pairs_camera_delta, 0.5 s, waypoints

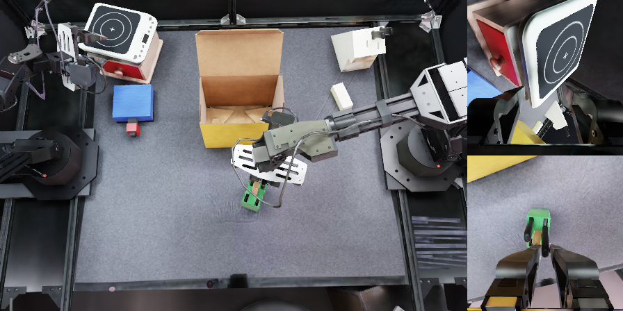R 71 54 879, 0 31 95, 96 27 -9, 9. L -327 -268 969, 61 -35 71, 16 -82 -54, 52. Camera 1010, -1 -29 -96

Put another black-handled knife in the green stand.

R: position x=+0 y=-1 z=+2 rotation rx=+0.0 ry=+0.3 rz=+0.0 grip=+15 | L: position x=+0 y=+0 z=+0 rotation rx=+0.0 ry=+0.1 rz=+0.0 grip=+1
